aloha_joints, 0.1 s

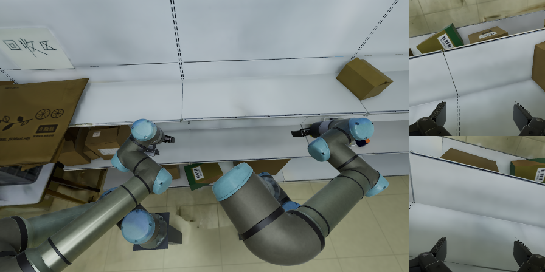R joints 28 -120 134 -116 -59 -70, 386 -451 1011, 54 9 -84, -21 98 -2, 88. L joints 49 -120 137 -126 -72 -25, 395 246 983, 43 4 -90, 19 97 13, 88. Camera -87 43 1757, 53 -2 -85, -5 -100 -1
[0.853, -2.100, 2.394, -2.200, -1.265, -0.432, 1.00, 0.493, -2.100, 2.335, -2.022, -1.035, -1.222, 1.00]

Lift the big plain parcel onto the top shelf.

[0.830, -2.074, 2.419, -2.246, -1.260, -0.440, 1.00, 0.473, -2.078, 2.361, -2.061, -1.023, -1.260, 1.00]
